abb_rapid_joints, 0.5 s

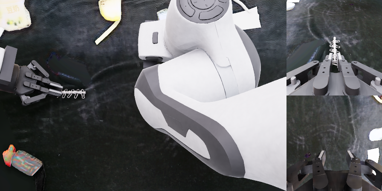R joints 7 -3 12 -142 -7 151 -109, 487 -84 196, 21 0 -98, 98 0 21, 44. L joints 3 37 16 -119 -66 107 113, 497 242 27, 0 -82 -57, -100 -1 1, 10. Camera 129 -17 870, 39 2 -92, 4 -100 0
T_ROB_R: MoveAbsJ [7.3,-3.1,12.1,-142.5,-7.1,150.6,-109.5], vmax, fine, tool0;
T_ROB_R: g_MoveTo 43.8;
T_ROB_L: MoveAbsJ [2.8,37.3,16.4,-119.3,-66.4,106.9,112.7], vmax, fine, tool0;
T_ROB_L: g_MoveTo 9.7;

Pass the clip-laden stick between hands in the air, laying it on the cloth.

T_ROB_R: MoveAbsJ [7.2,-3.1,12.1,-142.5,-7.1,150.6,-109.5], vmax, fine, tool0;
T_ROB_R: g_MoveTo 43.7;
T_ROB_L: MoveAbsJ [2.9,37.2,16.3,-119.2,-65.8,107.1,113.1], vmax, fine, tool0;
T_ROB_L: g_MoveTo 43.7;
